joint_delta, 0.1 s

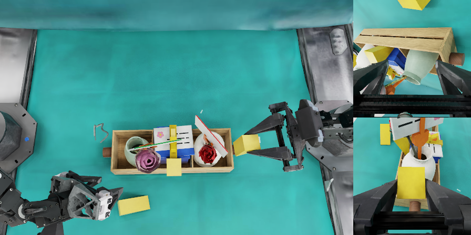R joints 20 -35 74 48 -21 -42, -52 -185 160, -7 90 -43, 99 11 6, 36. L joints -45 -1 38 50 52 33, -143 148 125, 30 -56 -77, 41 81 -43, 65. Camera -222 0 827, 33 -2 -94, -1 -100 2

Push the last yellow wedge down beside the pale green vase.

R488563492471448596489 L528515459394475753501
